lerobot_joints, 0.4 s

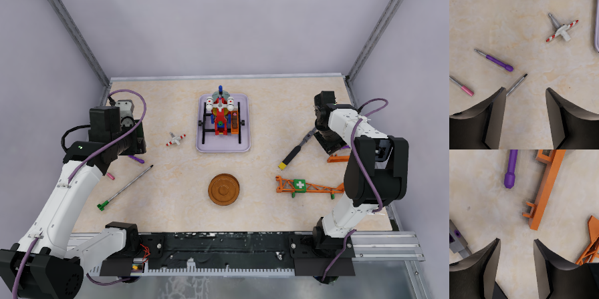R joints -2 99 68 -47 33 63, 333 -380 70, 14 -54 -83, -93 -35 7, 41. L joints -7 60 55 -39 -6 -5, 289 288 186, 71 2 -71, 2 -100 -1, 49. Camera -114 -18 855, 49 2 -87, 0 -100 -2
{"right_j1.pos": -2.1, "right_j2.pos": 99.5, "right_j3.pos": 68.0, "right_j4.pos": -46.8, "right_j5.pos": 32.5, "right_j6.pos": 63.3, "right_grip.pos": 48, "left_j1.pos": -6.6, "left_j2.pos": 60.4, "left_j3.pos": 55.0, "left_j4.pos": -39.1, "left_j5.pos": -6.1, "left_j6.pos": -4.6, "left_grip.pos": 56}

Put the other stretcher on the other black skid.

{"right_j1.pos": -9.1, "right_j2.pos": 96.8, "right_j3.pos": 65.0, "right_j4.pos": -44.2, "right_j5.pos": 43.1, "right_j6.pos": 71.6, "right_grip.pos": 47, "left_j1.pos": -6.8, "left_j2.pos": 60.4, "left_j3.pos": 55.1, "left_j4.pos": -39.2, "left_j5.pos": -5.7, "left_j6.pos": -4.4, "left_grip.pos": 56}
